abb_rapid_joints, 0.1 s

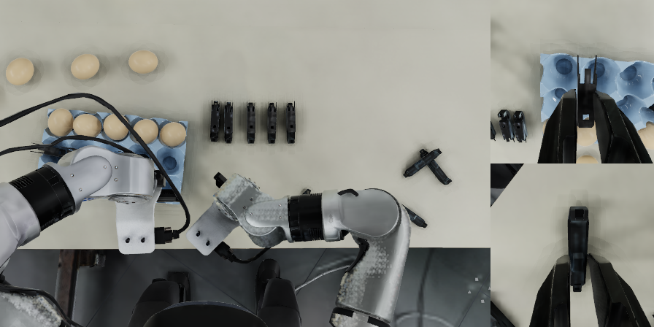R joints -90 -33 94 -20 5 44 62, 222 -34 15, 0 1 -100, 69 72 1, 14. L joints -132 61 -126 -11 -2 -33 -52, 234 106 102, -1 0 -100, -1 100 0, 13. Camera 152 -2 864, 17 -6 -98, 0 -100 6
T_ROB_R: MoveAbsJ [-89.8,-33.5,93.9,-19.5,5.3,44.5,62.2], vmax, fine, tool0;
T_ROB_R: g_MoveTo 13.9;
T_ROB_L: MoveAbsJ [-131.7,60.6,-126.1,-11.0,-2.3,-33.3,-51.9], vmax, fine, tool0;
T_ROB_L: g_MoveTo 12.9;

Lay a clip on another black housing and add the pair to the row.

T_ROB_R: MoveAbsJ [-89.5,-33.1,94.3,-19.1,5.3,44.4,62.3], vmax, fine, tool0;
T_ROB_R: g_MoveTo 0.0;
T_ROB_L: g_MoveTo 0.0;
